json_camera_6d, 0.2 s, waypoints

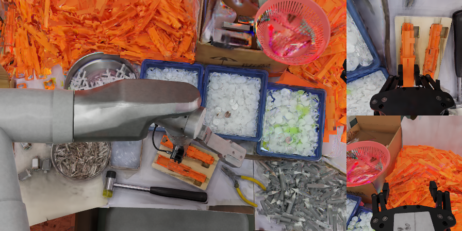R 377 -100 872, -15 -84 51, 99 -16 2, 70. L 26 73 1028, 7 29 95, -38 89 -24, 18. Camera 1062, 0 -25 -97
{"right": {"position": [0.377, -0.100, 0.872], "rotation": [-0.065, -0.511, -0.857, 0.986, -0.165, 0.024], "gripper": 0.070}, "left": {"position": [0.026, 0.073, 1.028], "rotation": [0.920, 0.349, -0.176, -0.384, 0.891, -0.241], "gripper": 0.018}}

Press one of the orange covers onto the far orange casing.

{"right": {"position": [0.377, -0.100, 0.872], "rotation": [-0.065, -0.511, -0.857, 0.986, -0.165, 0.024], "gripper": 0.070}, "left": {"position": [0.029, 0.073, 1.028], "rotation": [0.918, 0.353, -0.181, -0.389, 0.892, -0.232], "gripper": 0.011}}
